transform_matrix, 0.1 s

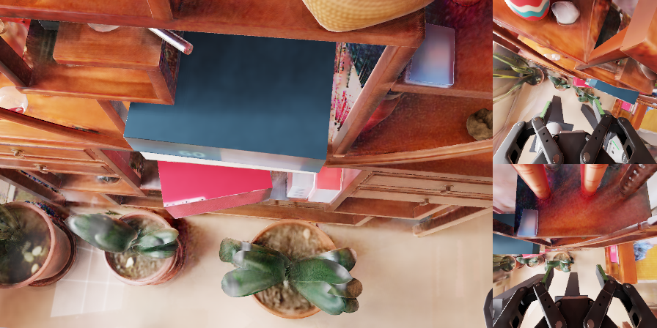R 350 -361 790, 47 0 -88, 1 -100 1, 91. L 342 357 748, 36 -8 -93, 39 -89 22, 90. Camera 164 -16 1291, 27 2 -96, 9 -100 0
right matrix: 0.885 0.006 0.466 0.350 0.008 -1.000 -0.003 -0.361 0.466 0.007 -0.885 0.790; gripper: 0.091
left matrix: 0.850 0.388 0.355 0.342 0.441 -0.894 -0.078 0.357 0.287 0.223 -0.931 0.748; gripper: 0.090

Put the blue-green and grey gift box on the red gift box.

left matrix: 0.665 0.710 0.230 0.341 0.746 -0.642 -0.176 0.342 0.023 0.289 -0.957 0.702; gripper: 0.091
